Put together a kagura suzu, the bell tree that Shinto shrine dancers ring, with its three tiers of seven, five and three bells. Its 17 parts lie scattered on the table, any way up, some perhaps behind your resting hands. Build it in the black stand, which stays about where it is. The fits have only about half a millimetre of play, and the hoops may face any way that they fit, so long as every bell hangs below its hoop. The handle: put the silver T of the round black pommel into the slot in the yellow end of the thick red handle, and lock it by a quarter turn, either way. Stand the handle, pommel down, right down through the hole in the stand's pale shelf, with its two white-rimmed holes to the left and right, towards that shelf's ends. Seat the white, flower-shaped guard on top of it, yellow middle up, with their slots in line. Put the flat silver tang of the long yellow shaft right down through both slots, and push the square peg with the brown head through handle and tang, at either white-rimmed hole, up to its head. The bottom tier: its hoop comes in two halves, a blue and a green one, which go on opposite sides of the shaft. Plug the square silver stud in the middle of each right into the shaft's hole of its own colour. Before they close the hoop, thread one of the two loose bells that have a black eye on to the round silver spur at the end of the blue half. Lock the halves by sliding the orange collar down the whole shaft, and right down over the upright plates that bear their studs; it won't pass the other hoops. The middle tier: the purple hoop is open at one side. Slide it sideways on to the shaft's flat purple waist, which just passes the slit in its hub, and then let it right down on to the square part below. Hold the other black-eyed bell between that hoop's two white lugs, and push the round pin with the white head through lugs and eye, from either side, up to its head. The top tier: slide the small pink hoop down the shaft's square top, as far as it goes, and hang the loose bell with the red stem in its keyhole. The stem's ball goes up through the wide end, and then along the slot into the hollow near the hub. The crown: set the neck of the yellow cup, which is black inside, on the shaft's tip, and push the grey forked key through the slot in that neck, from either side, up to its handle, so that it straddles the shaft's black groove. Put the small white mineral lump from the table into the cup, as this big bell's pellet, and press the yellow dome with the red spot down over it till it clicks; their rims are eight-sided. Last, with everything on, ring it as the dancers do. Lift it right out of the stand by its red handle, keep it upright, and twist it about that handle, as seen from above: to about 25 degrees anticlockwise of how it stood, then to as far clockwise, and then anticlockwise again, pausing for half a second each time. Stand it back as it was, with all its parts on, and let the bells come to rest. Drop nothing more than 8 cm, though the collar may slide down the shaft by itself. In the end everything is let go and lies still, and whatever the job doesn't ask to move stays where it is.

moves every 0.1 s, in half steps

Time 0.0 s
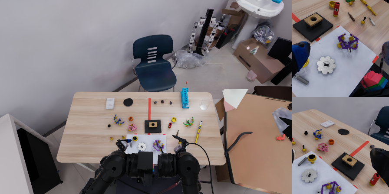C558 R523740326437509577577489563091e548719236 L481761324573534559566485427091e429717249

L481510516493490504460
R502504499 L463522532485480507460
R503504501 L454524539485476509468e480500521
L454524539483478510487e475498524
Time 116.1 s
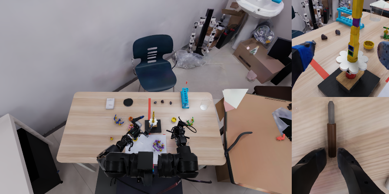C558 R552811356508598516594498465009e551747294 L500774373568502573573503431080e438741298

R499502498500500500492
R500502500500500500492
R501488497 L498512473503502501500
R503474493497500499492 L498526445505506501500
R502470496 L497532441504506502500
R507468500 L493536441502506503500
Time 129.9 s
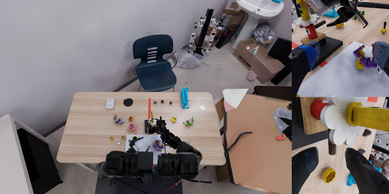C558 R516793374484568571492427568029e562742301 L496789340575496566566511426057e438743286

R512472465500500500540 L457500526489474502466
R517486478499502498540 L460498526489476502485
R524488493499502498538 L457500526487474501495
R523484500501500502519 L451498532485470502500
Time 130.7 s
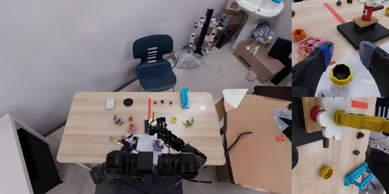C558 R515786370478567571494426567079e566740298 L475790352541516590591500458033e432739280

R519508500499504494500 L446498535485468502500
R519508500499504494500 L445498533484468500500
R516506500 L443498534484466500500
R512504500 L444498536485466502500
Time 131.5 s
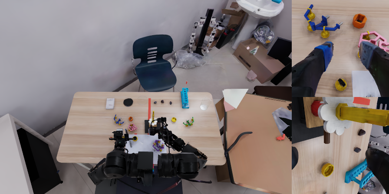C558 R517787370480567571493427568079e567740298 L452793364496541591600500505033e431738280

L450496537487466498500
L458498535487472498500
L465498528491480501500
L472498524493484500500
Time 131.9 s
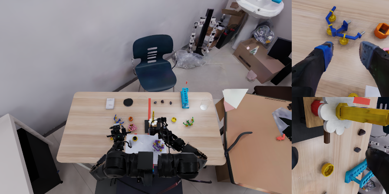C558 R517787370480567571493427568079e567740298 L444793370481548585598501521033e433740283

L474504518493484500500
L478500518496488500500e520512507
L491500512499494498500e521512499
L498500508
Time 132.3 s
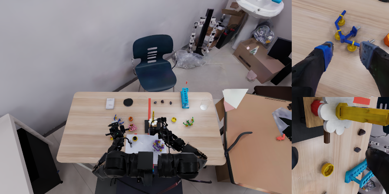C558 R517787370480567571493427568079e567740298 L441793373475550583596501528033e435741285

L500510504
L501512509
L501512509
L501506513
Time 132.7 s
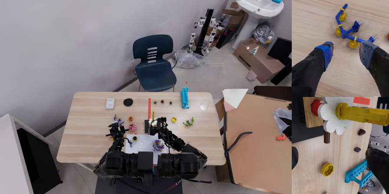C558 R517787370480567571493427568079e567740298 L440796373474552582596501529033e437742285

L501508513
L501506513e518510503
L501500509e516508500
L501500502
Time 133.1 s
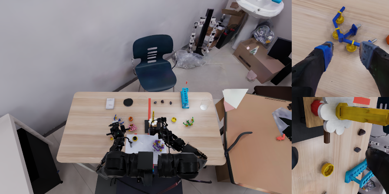C558 R517787370480567571493427568079e567740298 L441796375475550583596501528033e439743286

hold
hold
hold
L501502502
hold
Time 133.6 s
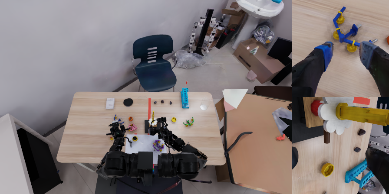C558 R517787370480567571493427568079e567740298 L441797375475550583596501528033e439743286

L499502503
hold
L497508507
L496512512
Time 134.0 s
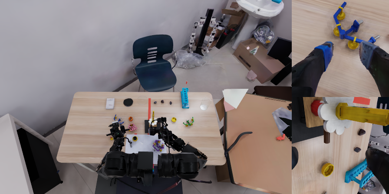C558 R517787370480567571493427568079e567740298 L440799375475552582596501528033e440744287

L493516520500502500500
L492514526
L491512524
L497506514
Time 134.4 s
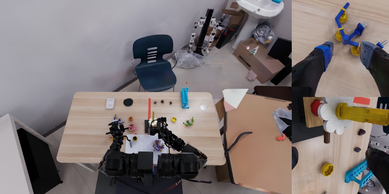C558 R517787370480567571493427568079e567740298 L438802378475552582596501528033e442744291

L498504513
L499504514
L497502518
L497502518
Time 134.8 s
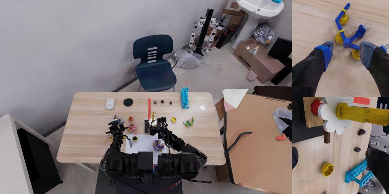C558 R517787370480567571493427568079e567740298 L438803380475552582596501528033e443744294

L499502517
L499502514
L500500507501500502467
L501500502501500502467
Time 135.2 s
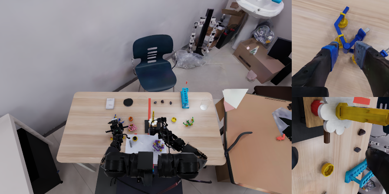C558 R517787370480567571493427568079e567740298 L437804382475551582596501528014e444744296

L501498502501500502481
L501500502500500500492
L501500502500500500492
L501498502500500500492
R498498492508488509500 L498480501
R495494484516476516500 L496462500
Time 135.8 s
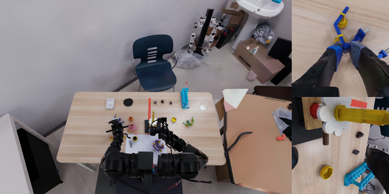C558 R517786370476565572494425566079e568739297 L438803382475552581596502528009e444744296

R503498475516472516500 L495450503
R499498471516470519500 L498452501
R500496472516470519500 L512460500503504501492
R504500472515472517500 L521468499503510501492
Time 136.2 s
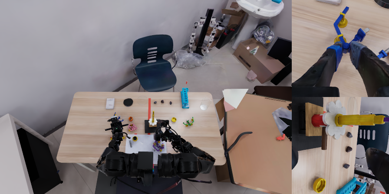C558 R517783365450548572493415552079e576735293 L439794382477551583596502526009e439743292

R506500475514474515500 L544470492502522499492
R504500476514476515500 L561466489502530499492
R504502484511484510500 L555474490502526499492
R502502485511484510500 L555474490502528499492
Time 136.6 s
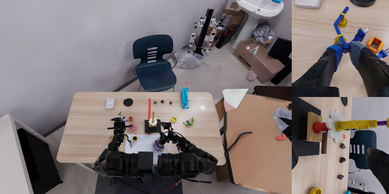C558 R517782362436535568495410542079e578733291 L448789380491551585599501510009e435741289

R498494485514478515500 L563472488500532500492
R501498490511484510500 L550476491500526500492
R502498487512482512500 L549478492502524499492
R498492480516474519500 L552480490500526500492e493496492
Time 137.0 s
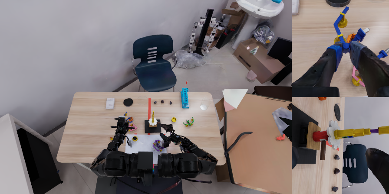C558 R517782358425525561497406535079e578733291 L457786379503551586600501495009e432739288

R499496479517474517500 L546482491502522499492e499498494
R500494484517474517500 L527486495502514499492
R498496492512484512500 L521488497502510499492
R499500505504498502500e484514496 L522486498502512499492
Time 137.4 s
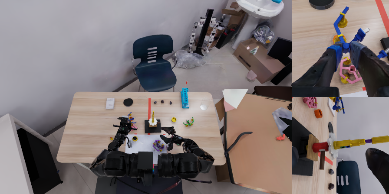C558 R518782354414511549502403525079e574736294 L464783377514551585599501483009e432739288

R496498505e487512489 L544480492500522500492
R496494505 L563474488500532500492
R492500495 L555472495504526500492
R492498498 L549472496504524500492
